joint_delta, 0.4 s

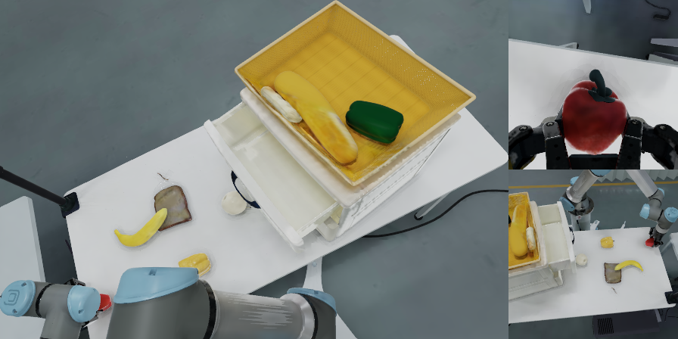R joints 179 -123 -94 -52 90 -38, 144 641 37, 0 0 -100, 80 60 0, 55. Camera 151 -1 1053, 39 16 -91, 7 -99 -15

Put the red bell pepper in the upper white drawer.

R471609440454500471460
